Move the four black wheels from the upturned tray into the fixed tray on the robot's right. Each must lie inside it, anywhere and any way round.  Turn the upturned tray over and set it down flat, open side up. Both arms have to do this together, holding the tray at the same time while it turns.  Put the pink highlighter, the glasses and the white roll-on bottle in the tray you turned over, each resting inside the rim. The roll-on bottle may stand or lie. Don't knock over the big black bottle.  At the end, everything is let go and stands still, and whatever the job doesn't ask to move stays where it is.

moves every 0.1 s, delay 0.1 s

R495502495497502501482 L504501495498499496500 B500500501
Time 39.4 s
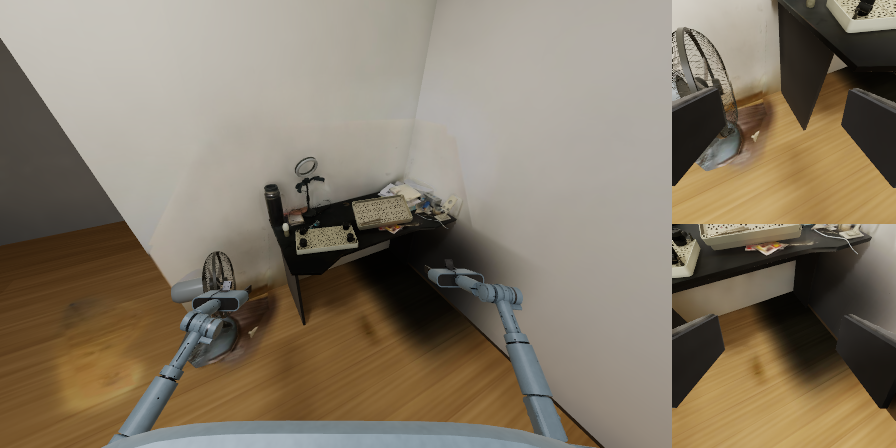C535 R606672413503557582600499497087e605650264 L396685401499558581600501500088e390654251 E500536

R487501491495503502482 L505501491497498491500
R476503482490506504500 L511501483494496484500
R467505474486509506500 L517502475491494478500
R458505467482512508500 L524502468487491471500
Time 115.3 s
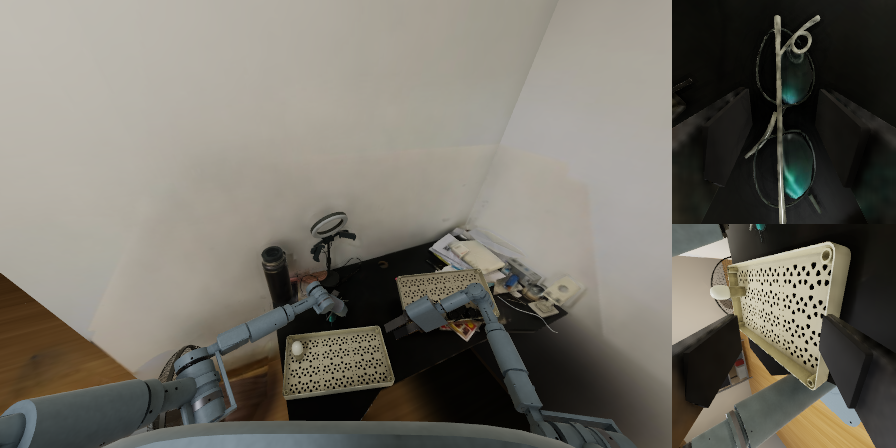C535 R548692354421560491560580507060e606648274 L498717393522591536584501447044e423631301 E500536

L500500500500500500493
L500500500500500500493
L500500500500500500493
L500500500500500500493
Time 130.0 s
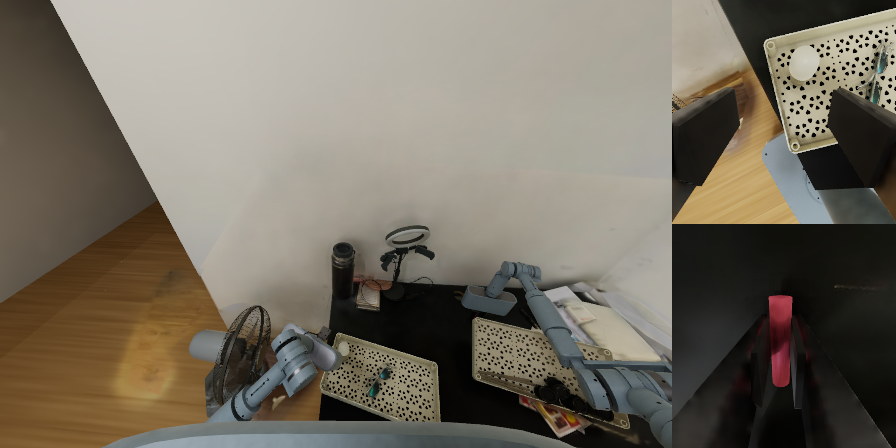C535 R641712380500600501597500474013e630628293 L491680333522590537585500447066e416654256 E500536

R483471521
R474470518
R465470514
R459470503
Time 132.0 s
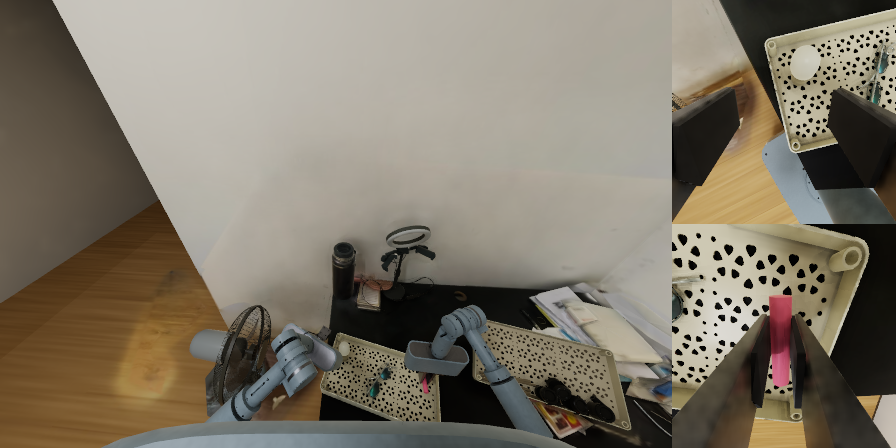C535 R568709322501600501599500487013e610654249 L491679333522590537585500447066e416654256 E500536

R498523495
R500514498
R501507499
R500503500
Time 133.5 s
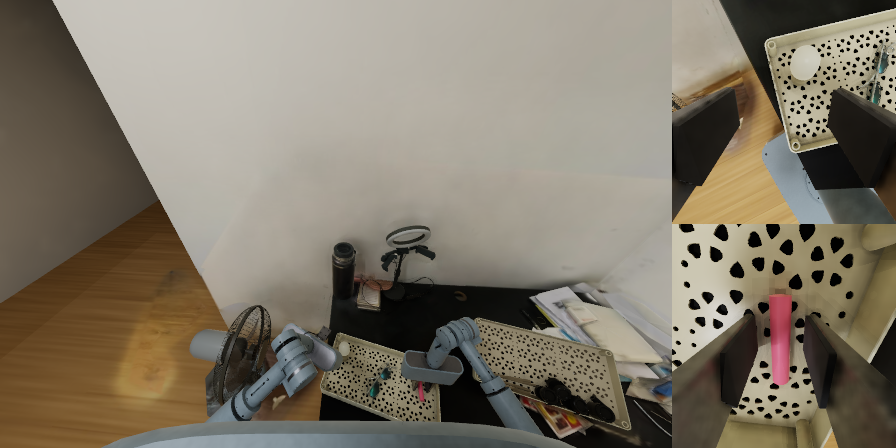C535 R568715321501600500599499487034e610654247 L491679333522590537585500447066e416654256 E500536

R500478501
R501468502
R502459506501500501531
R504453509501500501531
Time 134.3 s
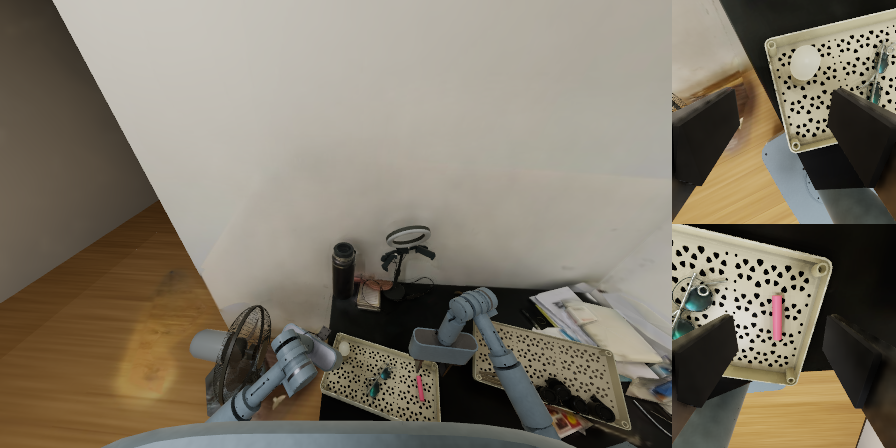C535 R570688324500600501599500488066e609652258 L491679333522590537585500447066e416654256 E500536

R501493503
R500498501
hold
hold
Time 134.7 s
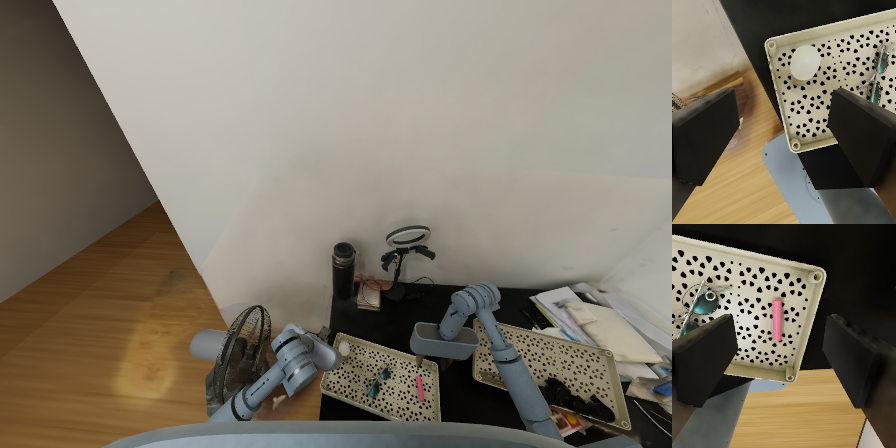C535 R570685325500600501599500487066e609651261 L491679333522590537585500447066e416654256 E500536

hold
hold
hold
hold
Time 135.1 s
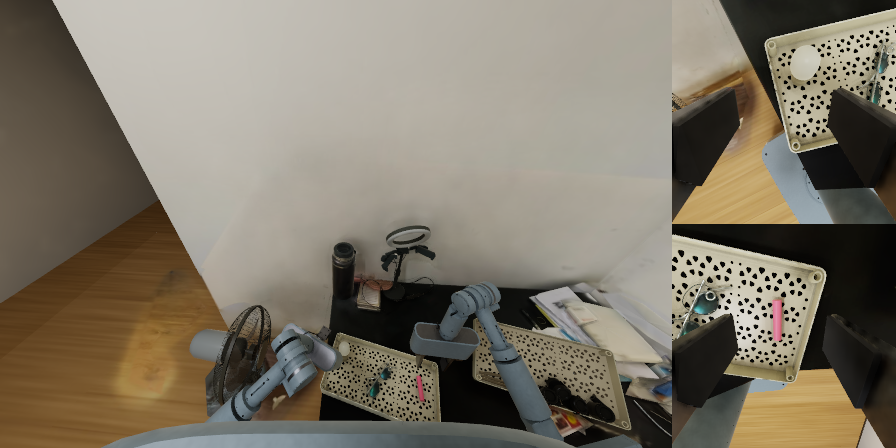C535 R570685325500600501599500488066e609651261 L491679333522590537585500447066e416654256 E500536

hold
hold
hold
hold
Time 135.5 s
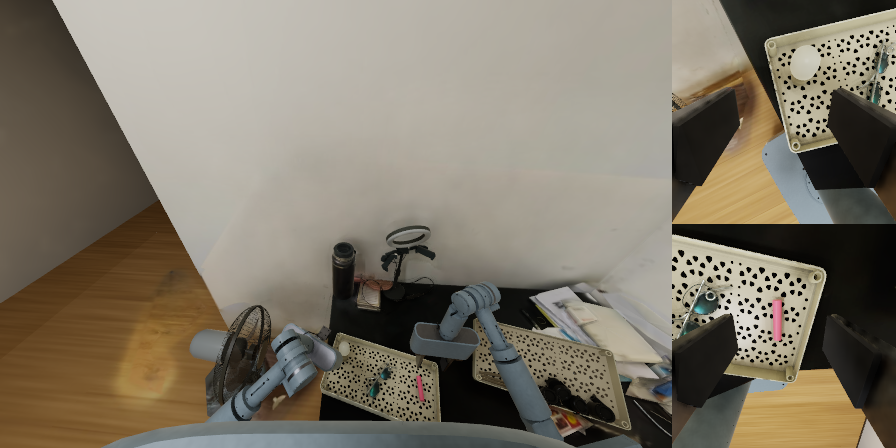C535 R570685325500600501599500488066e609651261 L491679333522590537585500447066e416654256 E500536

hold
hold
hold
hold
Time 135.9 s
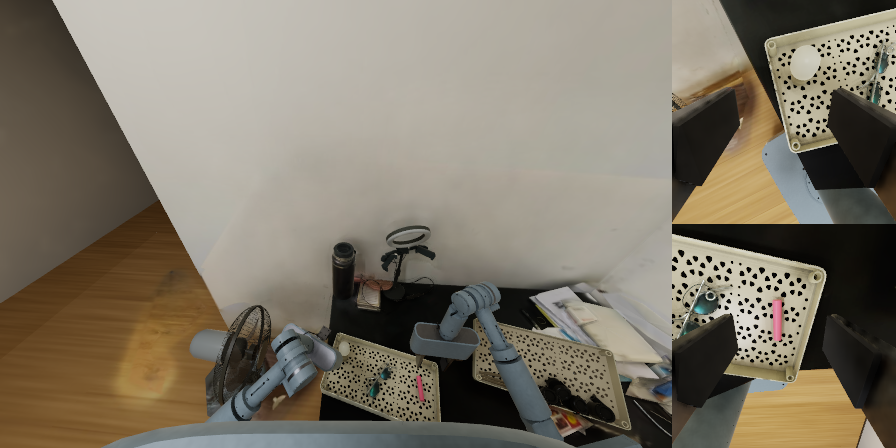C535 R570685325500600501599500488066e609651261 L491679333522590537585500447066e416654256 E500536

done
